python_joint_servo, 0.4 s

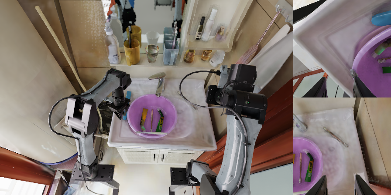R joints -11 67 99 -80 -3 -2, 252 -290 378, 67 -8 -74, -13 -99 -1, 31. L joints -21 112 95 -91 9 -77, 269 122 135, -34 -4 -94, 80 -54 -27, 32. Camera -121 -35 873, 57 3 -82, 4 -100 -1
right.servo_j([-0.193, 1.172, 1.733, -1.393, -0.049, -0.034])
right.gripper.move(0.031)
left.servo_j([-0.362, 1.952, 1.660, -1.589, 0.153, -1.346])
left.gripper.move(0.032)

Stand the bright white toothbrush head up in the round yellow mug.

right.servo_j([-0.403, 1.064, 1.614, -1.491, -0.186, -0.255])
right.gripper.move(0.032)
left.servo_j([-0.427, 2.139, 1.743, -1.597, 0.352, -1.648])
